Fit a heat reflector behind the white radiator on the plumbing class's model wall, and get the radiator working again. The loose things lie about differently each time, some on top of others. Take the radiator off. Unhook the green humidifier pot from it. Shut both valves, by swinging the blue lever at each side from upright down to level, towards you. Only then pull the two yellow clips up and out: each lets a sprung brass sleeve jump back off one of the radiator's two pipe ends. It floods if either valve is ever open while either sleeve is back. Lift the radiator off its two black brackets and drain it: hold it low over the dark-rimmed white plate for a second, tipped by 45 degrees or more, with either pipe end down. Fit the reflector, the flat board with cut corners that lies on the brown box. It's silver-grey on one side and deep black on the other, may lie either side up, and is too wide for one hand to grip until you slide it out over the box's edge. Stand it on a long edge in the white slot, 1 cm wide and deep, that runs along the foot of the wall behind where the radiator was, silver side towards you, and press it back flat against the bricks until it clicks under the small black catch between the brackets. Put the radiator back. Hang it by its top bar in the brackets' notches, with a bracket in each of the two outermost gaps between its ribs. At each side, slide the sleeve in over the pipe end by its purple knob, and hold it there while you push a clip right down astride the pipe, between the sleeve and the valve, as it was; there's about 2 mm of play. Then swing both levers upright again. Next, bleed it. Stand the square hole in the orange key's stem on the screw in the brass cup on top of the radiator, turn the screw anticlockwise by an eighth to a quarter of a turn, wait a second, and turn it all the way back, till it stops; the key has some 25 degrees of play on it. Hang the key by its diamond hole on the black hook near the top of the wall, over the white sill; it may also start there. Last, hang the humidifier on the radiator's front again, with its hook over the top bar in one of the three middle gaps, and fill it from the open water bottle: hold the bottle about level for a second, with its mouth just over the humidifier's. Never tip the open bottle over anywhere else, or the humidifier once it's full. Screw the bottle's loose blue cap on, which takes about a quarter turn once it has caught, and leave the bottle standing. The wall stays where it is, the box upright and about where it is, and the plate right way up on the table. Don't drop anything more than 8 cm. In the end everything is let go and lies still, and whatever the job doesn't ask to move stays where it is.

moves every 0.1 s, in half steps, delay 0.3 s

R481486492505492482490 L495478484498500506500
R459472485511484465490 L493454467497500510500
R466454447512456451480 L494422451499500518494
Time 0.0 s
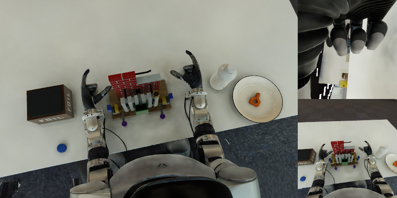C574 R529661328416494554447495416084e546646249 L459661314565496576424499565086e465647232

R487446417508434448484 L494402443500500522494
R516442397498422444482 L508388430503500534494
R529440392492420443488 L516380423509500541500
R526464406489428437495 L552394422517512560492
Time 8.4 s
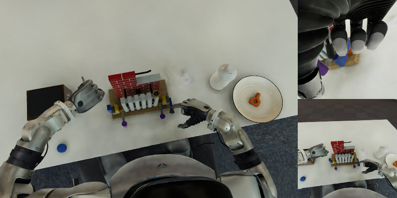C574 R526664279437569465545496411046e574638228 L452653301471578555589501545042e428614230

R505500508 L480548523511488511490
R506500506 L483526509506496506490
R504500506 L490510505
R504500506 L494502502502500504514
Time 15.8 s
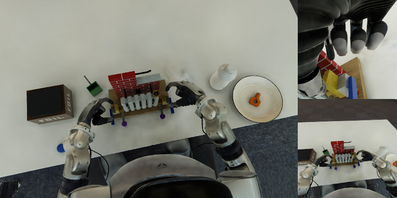C574 R520656296430570487514495401042e565643237 L470660286570570514478503597042e449639213

L495482516510498503500
L495486512508498503500
L496492506
L496494504
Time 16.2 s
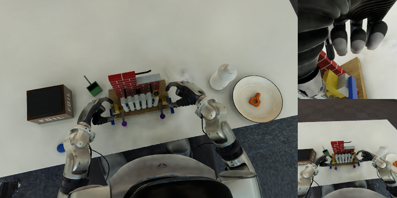C574 R520656296430570487514495401042e565643237 L470659286569570515477502597042e449639213

L498496502
hold
hold
hold
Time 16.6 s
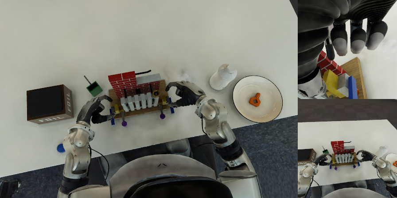C574 R520656296430570487514495401042e565644237 L469658287569570517476499597042e449639214

hold
R490514499 L510512503
R480526500 L520524506
R476534498498498500493 L526532506500500498493
R476532494496498498493 L524530504498502498493
R486520495498498498474 L516518501498502500476
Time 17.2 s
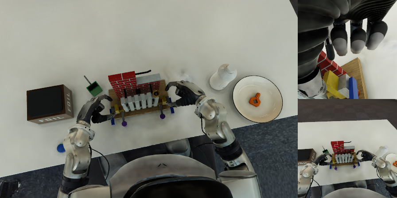C574 R519657297429570488513496401042e565644237 L470659288568571518476498597042e449640214

R492512497498500498477 L510510501500502500478
R498506498500500500493 L506506498500500500492
R498506498498500500493 L506506498498500498492
R498506498498500500493 L506504498498500498492
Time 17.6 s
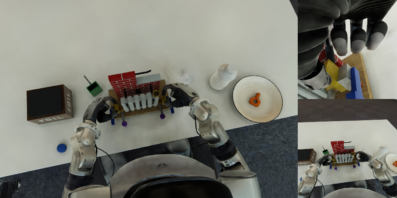C574 R516661296429570487514496401021e562645237 L473662289568571518476498597022e451641215

R498506498 L504506498
R498506498 L504506498
R498506498 L506506498
R500506498 L504504498
R500486498 L504484498
R498466498 L504466498
R498456498 L504454498
R498454498 L506454500
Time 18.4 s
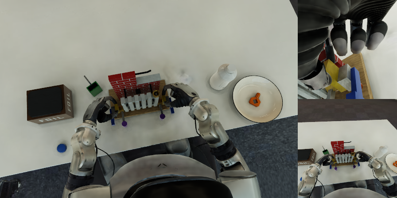C574 R516661296429570488513496401021e562645238 L473662289568571518476498597022e451641215

R500470498 L504470500
R504486500 L500488500
R504494500
R504496500
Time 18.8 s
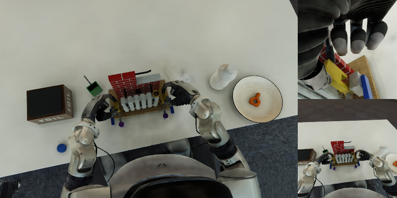C574 R515655296429569487514495401021e562645239 L474656289569570518476499597022e450641216

R504496500
R502496500
hold
hold
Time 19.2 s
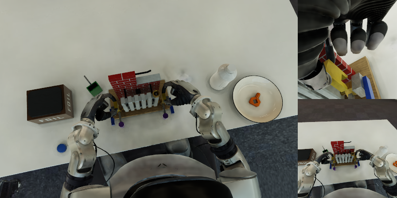C574 R515654296429569487513495401021e562644240 L473655289569570518476499597022e450641216

hold
hold
R526494504502494496490 L474494496504500500490
R552488508504488494490 L446488492508502501490
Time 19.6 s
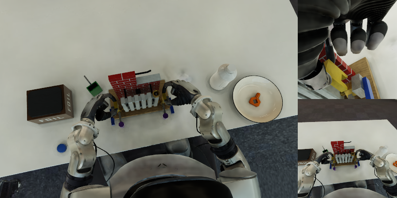C574 R516653296429570487514495401021e563644240 L473655289569570518476499597022e449640216

R560512507500492498490 L439512481504498498490
R552536504494498504490 L448536476502496496490
R544548501492502505490 L458546477500494496490
R528530502496502506490 L475528486
R516528499500504506490 L487526489
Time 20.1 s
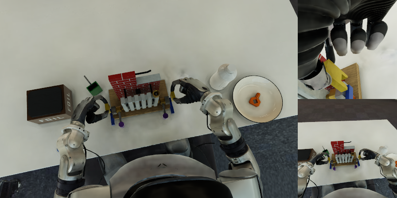C574 R524654297433573485517496402021e568642239 L465656287567571519476496597022e448638212

R508532499502504504490 L495530488
R508536499502506504490 L495536486498500496490
R504530498502504504490 L499532488
R502526496 L499528490
